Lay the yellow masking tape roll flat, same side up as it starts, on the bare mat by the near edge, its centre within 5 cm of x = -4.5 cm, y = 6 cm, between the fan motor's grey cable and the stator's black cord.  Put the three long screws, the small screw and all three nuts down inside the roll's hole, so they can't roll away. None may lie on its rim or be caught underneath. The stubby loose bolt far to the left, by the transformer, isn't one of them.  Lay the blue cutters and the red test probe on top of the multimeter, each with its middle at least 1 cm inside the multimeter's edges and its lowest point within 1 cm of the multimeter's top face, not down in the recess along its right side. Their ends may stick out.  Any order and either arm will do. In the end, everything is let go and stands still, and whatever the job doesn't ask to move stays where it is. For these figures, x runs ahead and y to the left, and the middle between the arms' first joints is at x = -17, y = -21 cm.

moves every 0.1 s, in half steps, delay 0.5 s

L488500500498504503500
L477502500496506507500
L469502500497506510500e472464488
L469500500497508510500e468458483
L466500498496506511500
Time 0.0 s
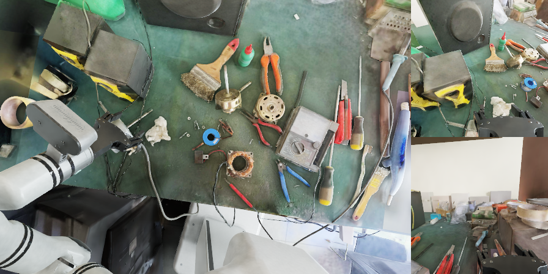C588 R650637250506527596600499494064e603628142 L457637262536583542576500435065e435608194

L468500499496506511500
L478500501496506507500
L478500501497506505500e481468493
L474502501496506507500e480464490
L468502499496506511500
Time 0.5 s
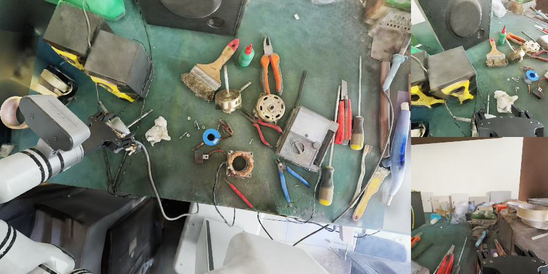C588 R650637250506527596600499494064e603628142 L451638262533586538572503431065e431602193

L469500500497508510500
L469500500495506509500
L469500500495506509500
L478500501498506508500e489474498
L478500501498506508500e489474498
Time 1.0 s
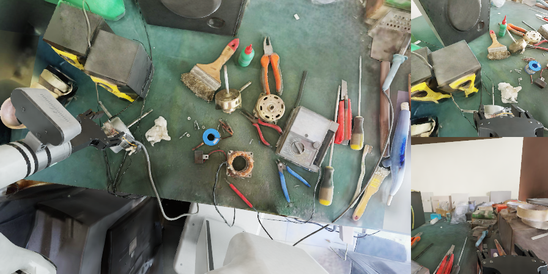C588 R650637250506527596600499494064e603628142 L445638262529590533568505427065e427595193

L472500500497506510500
L469500500495506509500
L469500500495508509500
L469500500497508510500
L471500501497506510500
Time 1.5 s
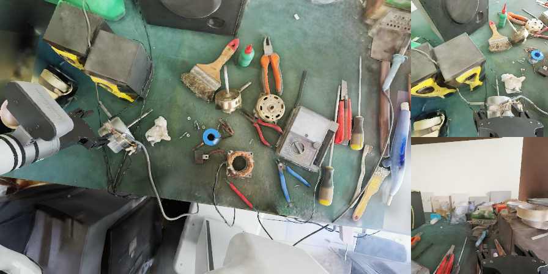C588 R650637250506527596600499494064e603628142 L438639262524593528563507423065e424590195

L478500501496504507500
L478500501496506507500
L474500501497508510500
L471500501497506510500
L471500501497506510500
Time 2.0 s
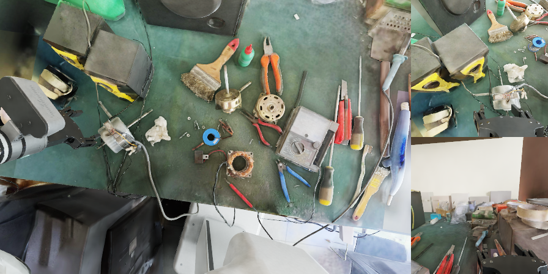C588 R650637250506527596600499494064e603628142 L431639262518595523557509418065e423585197

L468500502497508510500e496476507
L468500502495508509500e495476509
L478498501496504507500
L480498502498504508500
L473500503498506508500
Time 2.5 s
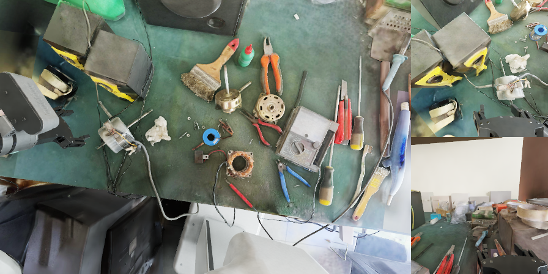C588 R650637250506527596600499494064e603628142 L424639262513597519552510415065e422582200

L468500502497508510500
L470500503497508510500
L470498503497506510500
L469498500497506510500
L478498501496506507500
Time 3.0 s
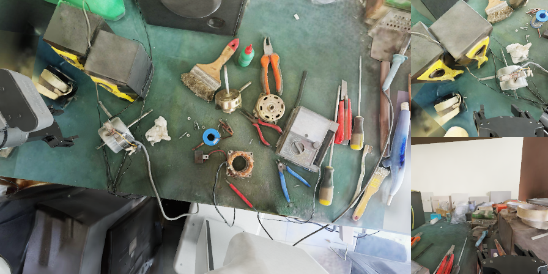C588 R650637250506527596600499494064e603628142 L418640262507599515546510412065e422578202

L478500501496506507500
L475500504498506508500
L470500503497506510500
L470498503497508510500
L470498503497508510500
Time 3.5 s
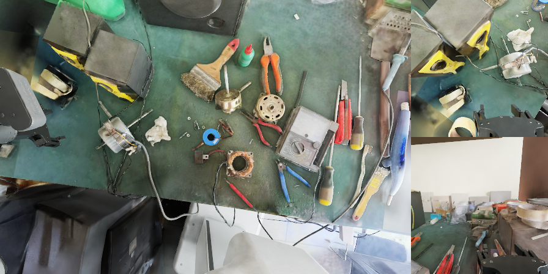C588 R650637250506527596600499494064e603628142 L410640262500599511539510409065e422575204

L468500502497506510500
L478500501498504508500
L478498501496504507500
L473498503496508507500
L469498505497508510500
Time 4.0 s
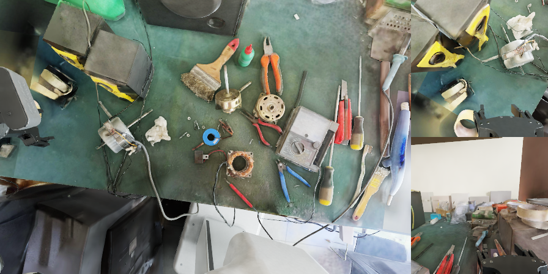C588 R650637250506527596600499494064e603628142 L403640262494599508532510406065e422573207

L470500503497506510500
L471500501497508510500
L471498501497508510500
L478498501499504506500
L477498503498504508500
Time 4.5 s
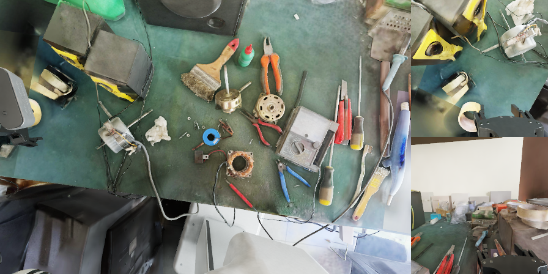C588 R650637250506527596600499494064e603628142 L397641262487599505526508404065e423572210

L471500501495506509500
L470500503497508510500
L472498504497508510500
L473498503495506509500
L475498504498506508500
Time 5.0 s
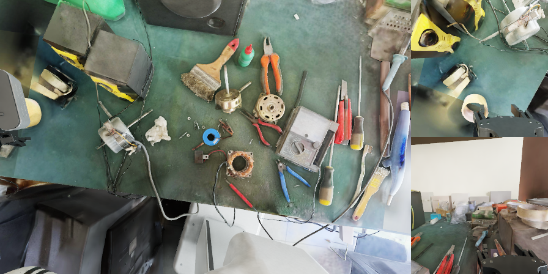C588 R650637250506527596600499494064e603628142 L390641262480598503520507402065e423571211

L477498503499506506500
L478500498497504505500
L481498500499504506500
L484498504499504506500
L484500500497504505500
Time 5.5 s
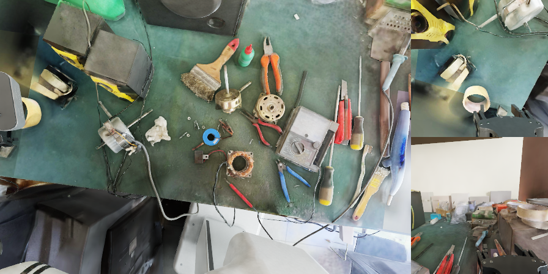C588 R650637250506527596600499494064e603628142 L383641262473596501514505401065e424571214

L486500501497504505500
L487500502
L490500501498504503500
L490500501
L490500501500502504500
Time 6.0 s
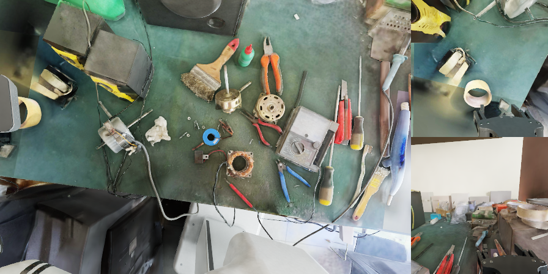C588 R650637250506527596600499494064e603628142 L378641262468595500509503400065e424571215

L493500500
L494502499499502502500
L492502498
L494500499499502502500
L495500501
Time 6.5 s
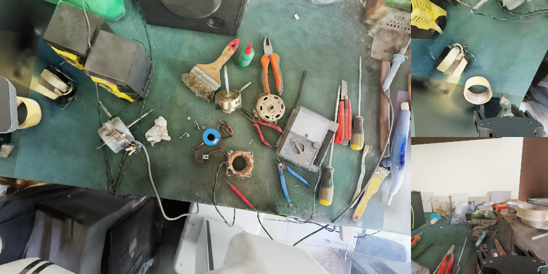C588 R650637250506527596600499494064e603628142 L375641263465594499507502400065e425571216

L493502500498502503500
L493500500
L496502502
L495502501499502502500
L493500500
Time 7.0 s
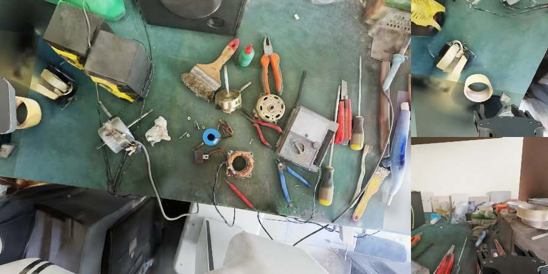C588 R650637250506527596600499494064e603628142 L373641263464593500505502400065e425571216

L496500500499502502500
L496500500
L496502500
hold
hold
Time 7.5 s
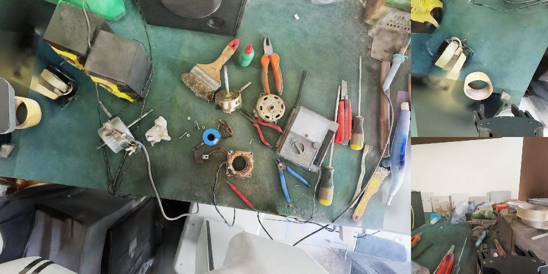C588 R650637250506527596600499494064e603628142 L372641263462592499504501400065e425571216

hold
hold
hold
hold
L491534499499500506500e501520498
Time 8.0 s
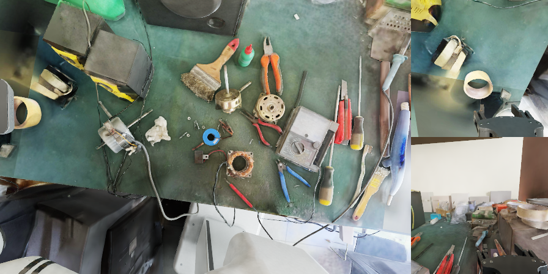C588 R650637250506527596600499494064e603628142 L371641263461592499504501400065e425572216

L484598500499500513500e506558494
L492616498498502511500e507568492
L503566495e505538496
L503514499
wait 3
L498510499500500500465
L498520499500500500465
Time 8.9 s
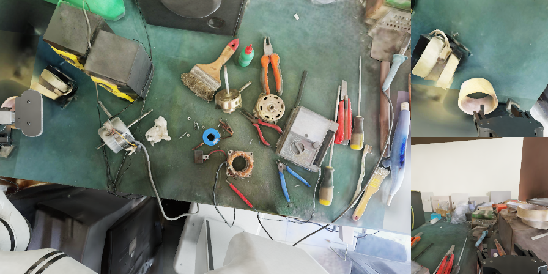C588 R650637250506527596600499494064e603628142 L369658263455589499503500400065e426581216

L500528500500500500477
L502530501500500500493
L502530501
L502520501
L502512501500500500490
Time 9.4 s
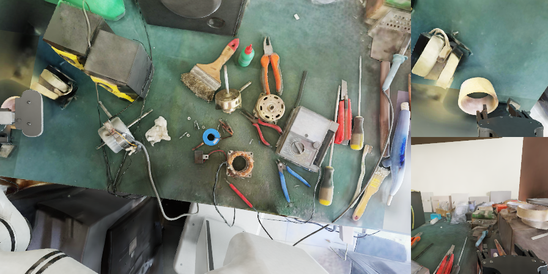C588 R650637250506527596600499494064e603628142 L368659262455589499503500400045e426581215

L502512501500500500490
L502510501500500500473
L502504501500500500478
L500500500500500500490
L500500500500500500490
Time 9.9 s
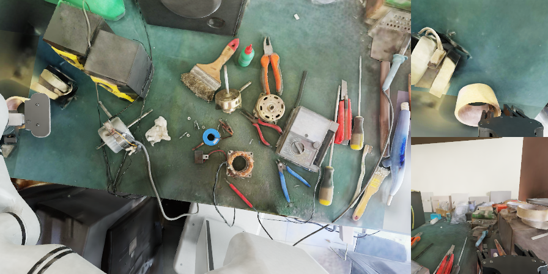C588 R650637250506527596600499494064e603628142 L368665263455589499503500400028e428584216

L500500500500500500490
L514468497500496500490
L526436492500490500490
L549424485499478502490
L575432475499466502490
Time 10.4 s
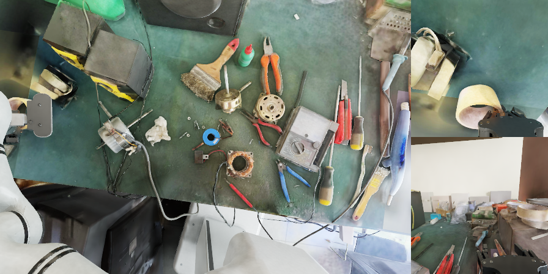C588 R650637250506527596600499494064e603628142 L368666263455589499503500400010e428585216

L588438473500464500490
L590440474500464500490
L590440474498466499490
L592438478498466499490
L592438478500464500490
L591438480500466500490
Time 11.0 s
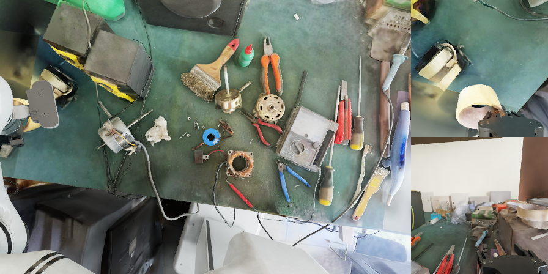C588 R650637250506527596600499494064e603628142 L382652258456589489524500403010e426580216

L592438478498466499490e510446529
L594440479500466500490e508410521
L589434479500466500490
L589434479500466500490
L590436477500466500490
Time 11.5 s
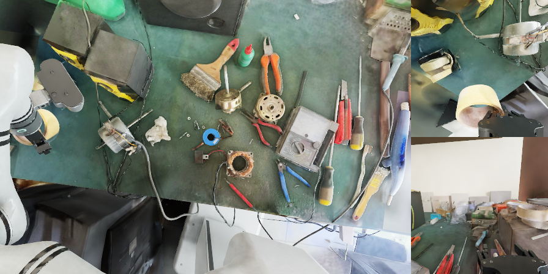C588 R650637250506527596600499494064e603628142 L406637251462589474557500418010e428575222

L592436478501466498490
L553460490501482498490
L513486501
hold
hold
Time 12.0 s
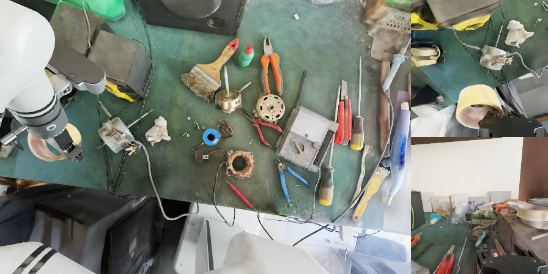C588 R650637250506527596600499494064e603628142 L431622244474589462582500443010e432559228

hold
L509504496502498501491
L520510493502494501491
L525514494500494500491
L525516494498496499491e507482500
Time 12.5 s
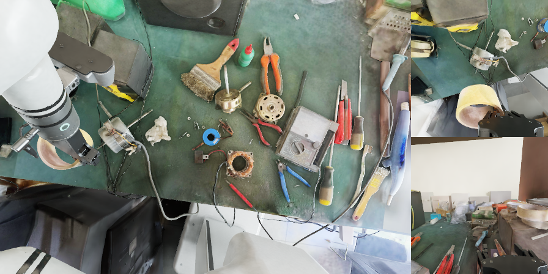C588 R650637250506527596600499494064e603628142 L440616242479589460588499453010e435551229

L526516492498496499491e508474498
L525510496503494499491
L525512494501494498491
L517510494
L517512494498498499491e508484502
L523514493500496500491e509480501
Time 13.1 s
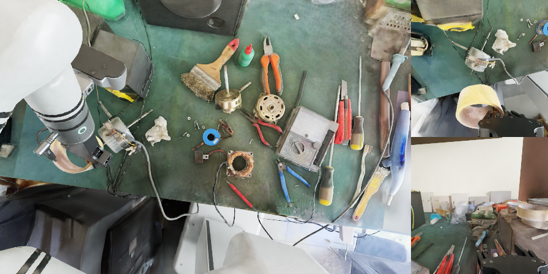C588 R650637250506527596600499494064e603628142 L445619240480589458590500457010e435550230

L525512496503494499491
L525514494500494500491
L523514493500494500491
L527514493498496499491
L526514492498494499491e508494507
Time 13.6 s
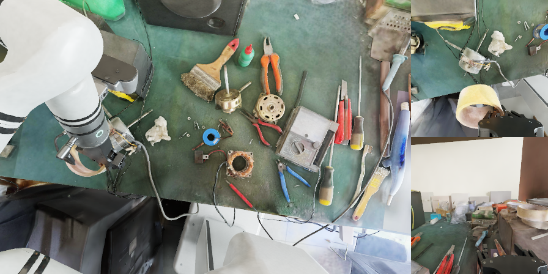C588 R650637250506527596600499494064e603628142 L451622239482589457592500461010e436548230

L523514493e507490504
L522512494503496499491
L525514494500494500491
L525514494498494499491
L527516493500494500491
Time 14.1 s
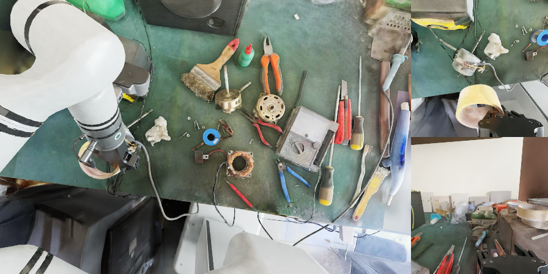C588 R650637250506527596600499494064e603628142 L457625237485589457594500467010e437548231

L527514490
L527514490498496499491
L526516492499494497491
L523514493
L521514492498496499491
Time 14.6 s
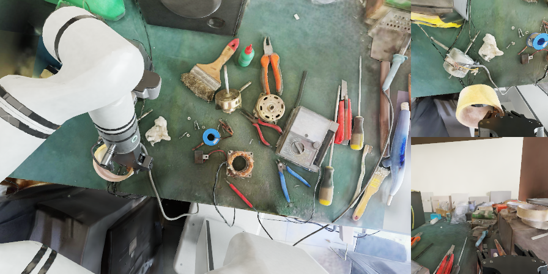C588 R650637250506527596600499494064e603628142 L463629236487589457596501473010e439548233

L524514491498494499491
L527514490500494500491
L527516490500494500491
L526516492498496499491
L526514492498496499491
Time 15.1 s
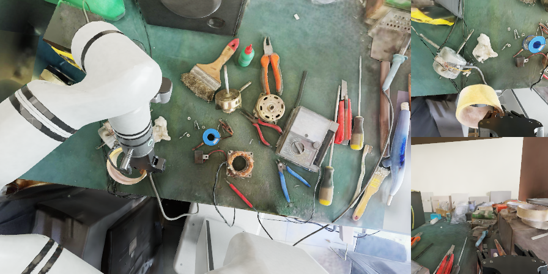C588 R650637250506527596600499494064e603628142 L469633234490589456597500477010e440550235

L526514492500494500491
L523514493
L521516492500496500491
L523518493498494499491
L523518493498494499491
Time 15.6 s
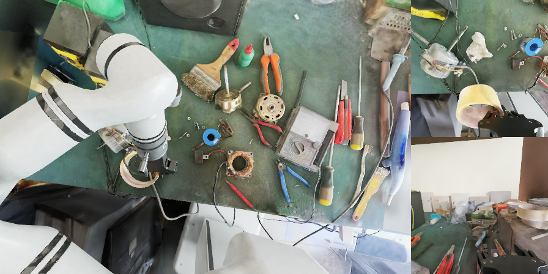C588 R650637250506527596600499494064e603628142 L475636232492589455599500483010e441553237

L525518494
L523518493501496498491
L524518491501494498491
L522518490500494500491
L520514493
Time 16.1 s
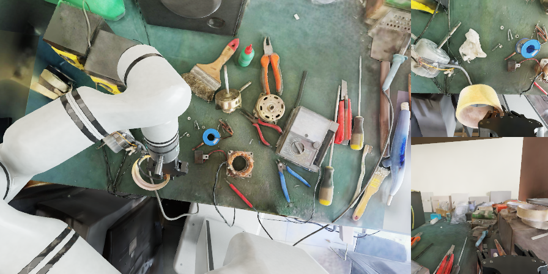C588 R650637250506527596600499494064e603628142 L481640230495589455599500489010e443556239

L516518496
L516522496
L517524494
L517524494
L517526494
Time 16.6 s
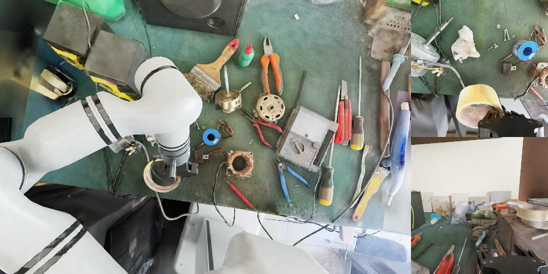C588 R650637250506527596600499494064e603628142 L486645229497589455600500494010e444559241

L516526496
L516524496
L516520496
L511522497
L508526498
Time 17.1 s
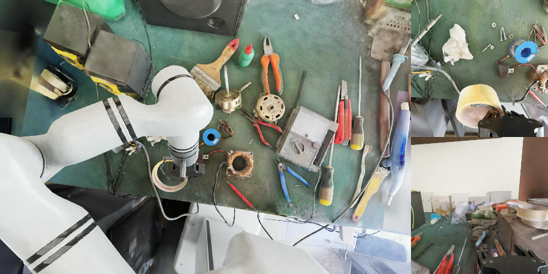C588 R650637250506527596600499494064e603628142 L490650228497589455600500494010e447563244

L507530497
L507530497
L505530496
L505524496
L502522497
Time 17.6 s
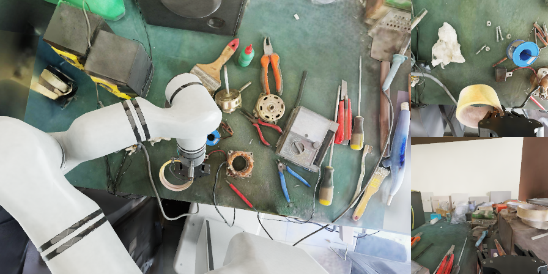C588 R650637250506527596600499494064e603628142 L493656228497589455600500494010e449568246

L501522498
L501516498
L502510497
L501506498498498499514
L501504498498498499512
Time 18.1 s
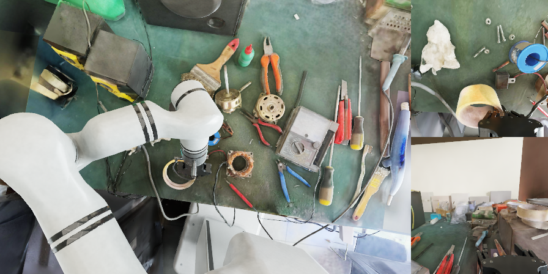C588 R650637250506527596600499494064e603628142 L494663227497589455600500494010e451572246

L499502497500500500509
hold
hold
hold
hold
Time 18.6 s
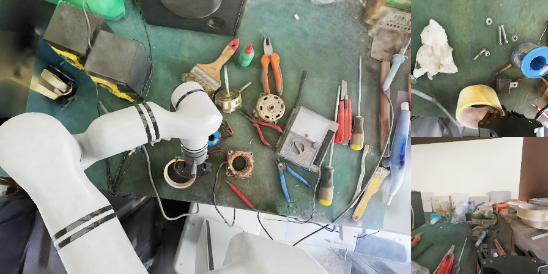C588 R650637250506527596600499494064e603628142 L495666228498589455600500494015e451574246

L500462500
L502426501
L501434522512500500500
L498458534526500499500
L499468541532500498500
L499472548533500499500
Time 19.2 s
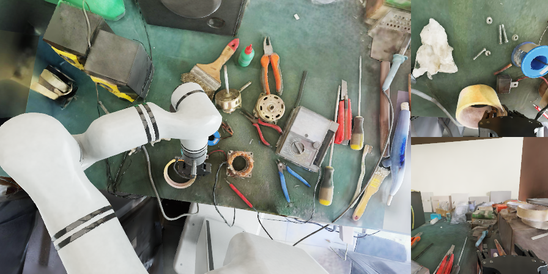C588 R650637250506527596600499494064e603628142 L495665227498589455600500494020e451573246

L500486531519500500500
L500494512505502499500
hold
hold
hold
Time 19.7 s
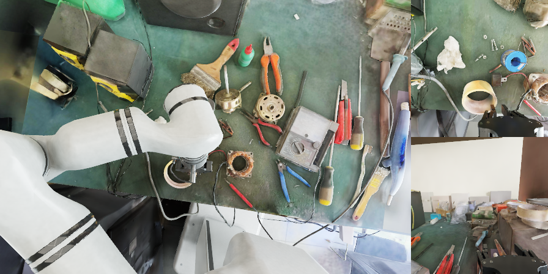C588 R650637250506527596600499494064e603628142 L495652233498595470600500495020e447562244

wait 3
L504510521504492500500e502506501
L512536574514476499500e504520505
L506564631524462498500e507536509
L485576654528458503500e508544510
L467572638526462506500e511542509
L472550586518476506500e509528505
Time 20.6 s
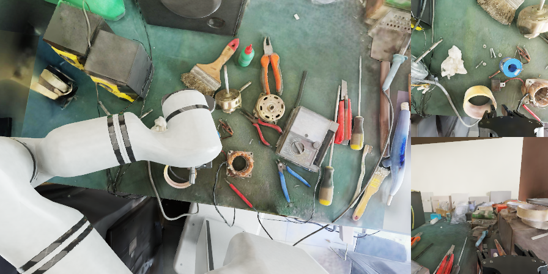C588 R650637250506527596600499494064e603628142 L495651236499597476600500495020e447560243

L487522530507492504500e503514502
L501506503
hold
hold
hold
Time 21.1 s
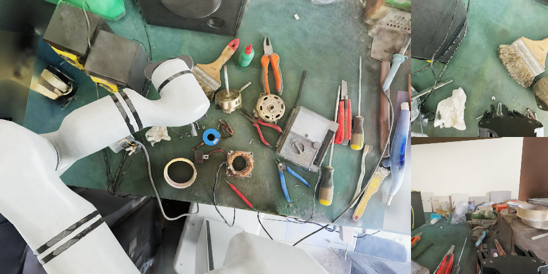C588 R650637250506527596600499494064e603628142 L492666269501600498596500527020e448567245

L501504498
L500506500
L498506499
L498506499
L499508497
L499508497
L498508499
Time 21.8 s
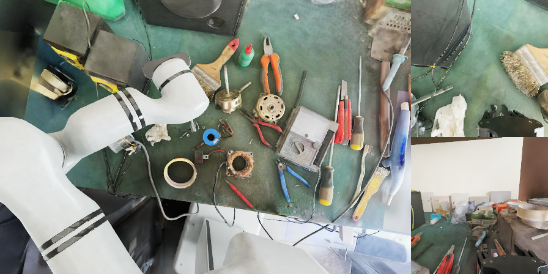C588 R650637250506527596600499494064e603628142 L491668271500600500596500528020e449569245

L500508500
L500508500
L499506497
L498506499
L499508497
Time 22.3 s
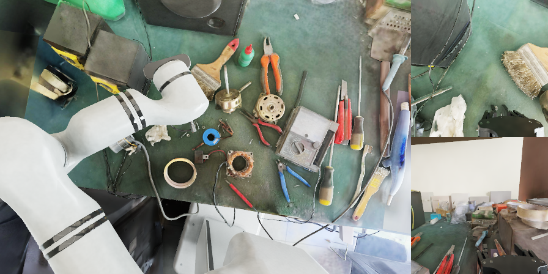C588 R650637250506527596600499494064e603628142 L491670271500600500596500528020e449570245

L499508497
L499508497
L498508499
L498508499
L498508499
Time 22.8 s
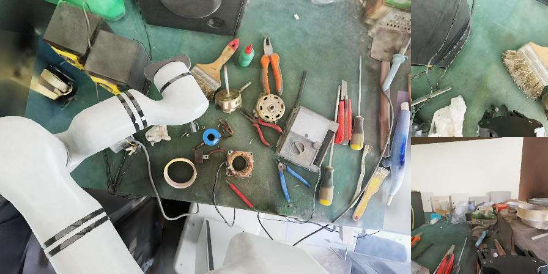C588 R650637250506527596600499494064e603628142 L491671271500600500596500528020e449571245

L500506500
L498506499
L500500500
hold
L500498500
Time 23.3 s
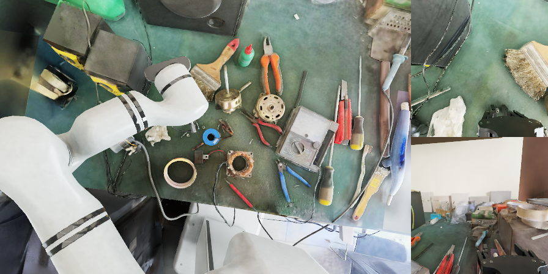C588 R650637250506527596600499494064e603628142 L491673271500600500596500528020e449571245

hold
L498500499
L498502499
L498504499500500500489
L498508499500500500489
L498506499500500500483
L499504497500500500489
L498502499500500500494
L498502499500500500494
L498502499500500500494
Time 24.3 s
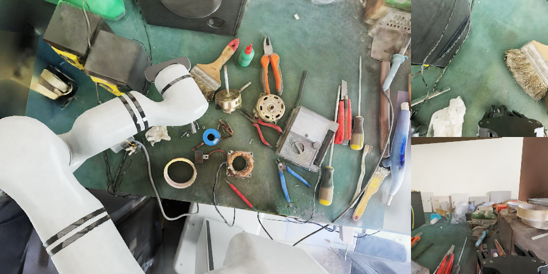C588 R650637250506527596600499494064e603628142 L491673271500600500596500528014e449572245

hold
L496476472499504497494
L492450447496508495494
L484442432496512495494
L480444423497514493494
L479446418497514493494
L478448419497512493494
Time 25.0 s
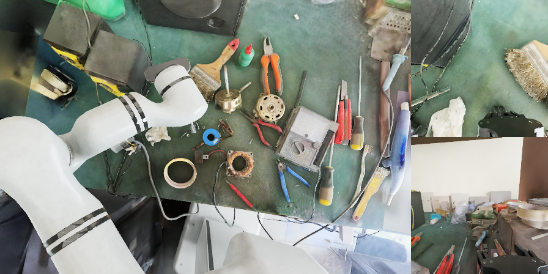C588 R650637250506527596600499494064e603628142 L491673269501600500596499528007e448571244

L479448418497514493494
L480448416497514493494
L484470453498506496494
L488492488
hold
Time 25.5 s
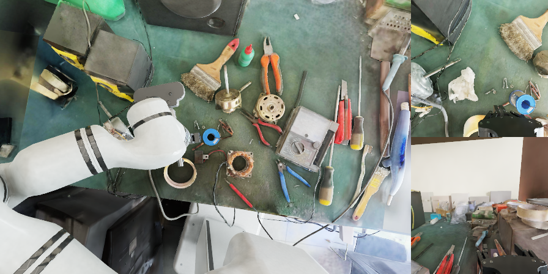C588 R650637250506527596600499494064e603628142 L489659250507600496599493515007e438558235

hold
hold
L498510499500502500494e499510502
L497538489498508496494e490534501
L500566472495514492494e482560499
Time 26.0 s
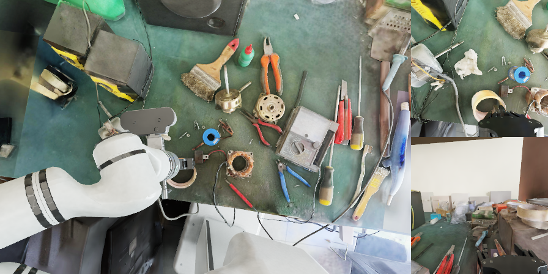C588 R650637250506527596600499494064e603628142 L486651237511599493599490508007e432548224

L503578460494516490494e477574491
L509572457495516488494e480572483
L509548466498510492494e486550485
L506520482e495522492
L503506495
hold
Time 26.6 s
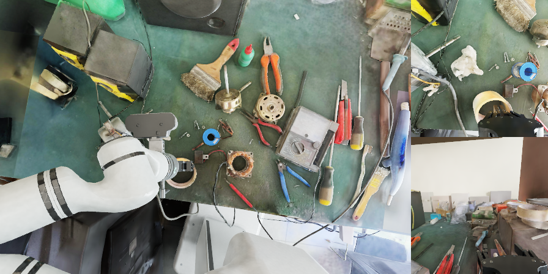C588 R650637250506527596600499494064e603628142 L485660234514599491599486500007e430554224

hold
hold
L501500498498500499514
L500498500498500499513
L500498500500500500509
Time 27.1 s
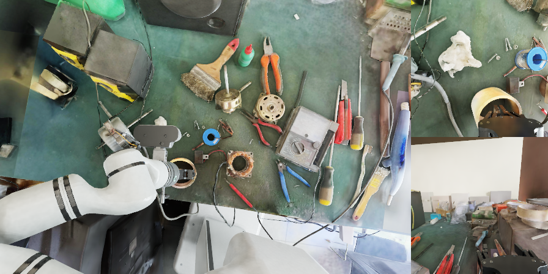C588 R650637250506527596600499494064e603628142 L487668229517598489598482494007e428564222

hold
L499462506
L497426512
L526426527502504504500
L558440532504506505500
L582444537506510501500
L582446535505512503500
